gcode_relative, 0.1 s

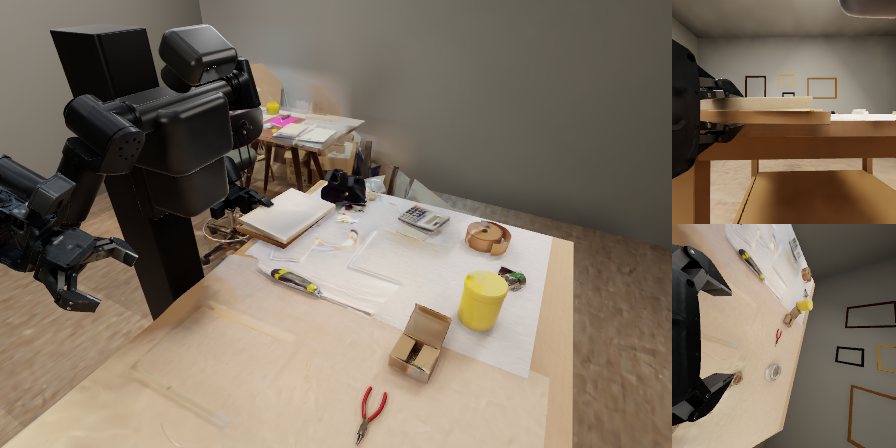R 258 -435 282, 76 31 -57, 39 -92 2, 107. L 58 229 17, 99 -14 1, 1 0 -100, 34. Camera 780 -718 720, -37 75 -55, 90 44 0

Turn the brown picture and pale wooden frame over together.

T2 G91 G1 X-0.2 Y0.2 Z0.8 A-0.1 B0.1 C0.2 S54.6
